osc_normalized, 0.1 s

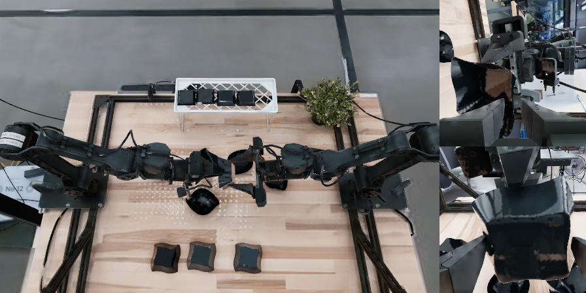R -12 -25 223, 0 98 -22, 100 0 -1, 69. L -19 11 258, 2 -98 -20, -12 -20 97, 18. Camera -303 10 1049, 41 0 -91, 0 -100 0

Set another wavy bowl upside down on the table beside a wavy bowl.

[0.000, 0.000, 0.000, 0.000, 0.000, 0.000, -0.40, 0.000, 0.000, 0.000, 0.000, 0.000, 0.000, 0.45]
